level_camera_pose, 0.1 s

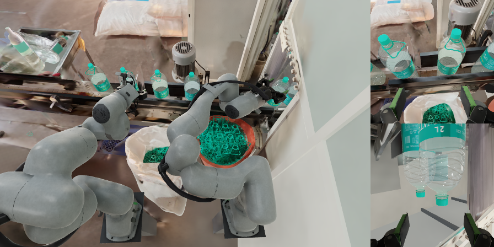R 468 822 697, 81 17 57, -57 -2 82, 87. L -258 824 678, 15 58 80, 98 0 -18, 88. Camera 1182, -1 86 50, 100 1 0
R617706424581517557443498582087 L436706420515558580598500482088

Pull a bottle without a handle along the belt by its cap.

R617704428580516558442498581088 L436706420515558580598500482087
